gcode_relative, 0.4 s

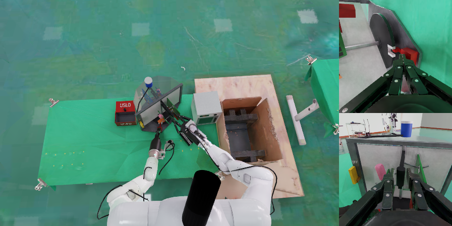R 537 34 246, 73 68 -9, 68 -73 1, 24. L 522 127 36, 83 -10 -55, -55 6 -83, 0. Camera 53 59 1468, 38 0 -93, -2 -100 -1

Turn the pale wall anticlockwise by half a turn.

T1 G91 G1 X-0.4 Y0.7 Z0.3 A0.0 B0.0 C0.0 S23.0
T2 G91 G1 X0.0 Y0.3 Z-5.0
